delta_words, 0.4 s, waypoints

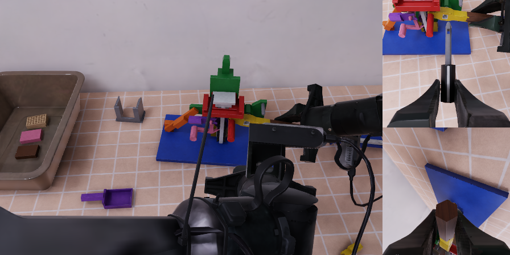R 170 469 435, -56 65 51, -18 51 -84, 18. L 85 419 280, 7 72 69, 99 1 -12, 17. Camera 543, -2 73 68, 100 3 0

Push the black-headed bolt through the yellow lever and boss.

R right 1 away 2 tipnear 1 tipleft 1 close 14 L right 3 down 19 away 35 tipnear 8 cw 1 tipleft 3 close 15
